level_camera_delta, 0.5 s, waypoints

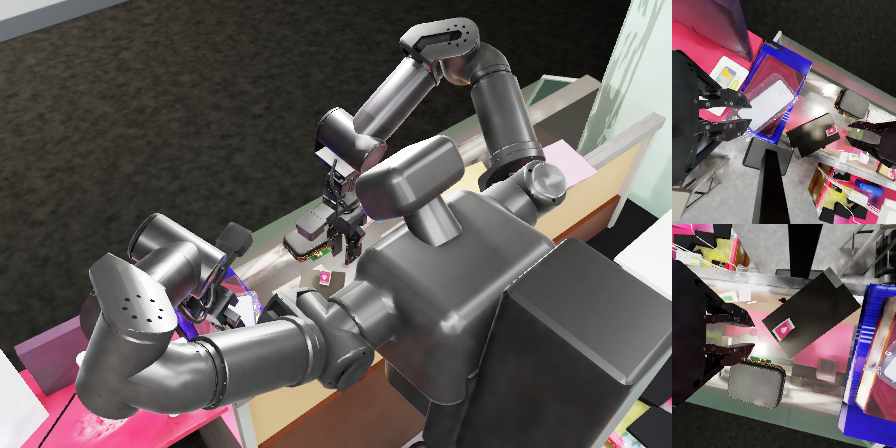R 17 1119 925, -1 100 2, -72 -2 69, 31. L -202 1031 670, 12 97 20, 86 0 -51, 21. Camera 1153, 0 74 67, 100 0 0

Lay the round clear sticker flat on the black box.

R503523497499501499499 L500500500500500500501
